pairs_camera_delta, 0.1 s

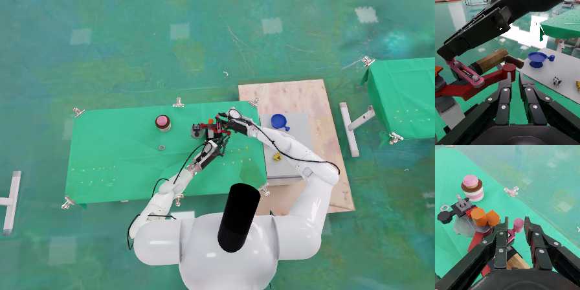R 7 -153 1275, -68 -35 64, 62 -75 24, 24. L 52 -41 1273, 66 -61 44, 73 65 -20, 12. Camera 1415, 0 -30 -95

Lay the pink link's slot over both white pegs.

R: position x=+14 y=+3 z=-8 rotation rx=+0.3 ry=+0.4 rz=+0.2 grip=-1 | L: position x=-4 y=+4 z=+0 rotation rx=+0.1 ry=-0.1 rz=+0.0 grip=-1
